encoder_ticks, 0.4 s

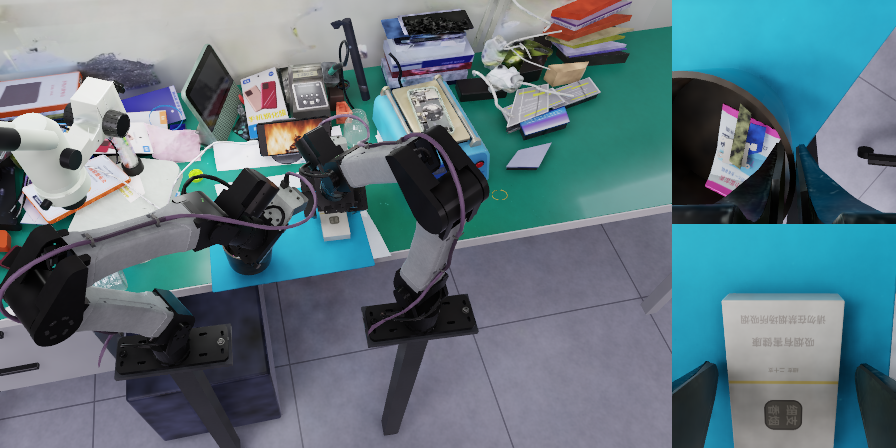R joints 31 87 40 -17 14 27, 268 -101 24, 49 1 -87, 1 -100 -1, 76. L joints -53 61 34 -32 -2 3, 145 48 78, 34 -40 -85, -81 -58 -6, 6. Camera -451 -8 1037, 56 -8 -83, -14 -99 0
2399,3035,2507,1850,2211,2357,76,1440,2738,2436,1685,2022,2078,6

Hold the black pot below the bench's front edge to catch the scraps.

2394,2998,2541,1780,2209,2351,76,1567,2782,2438,1733,2135,2228,0
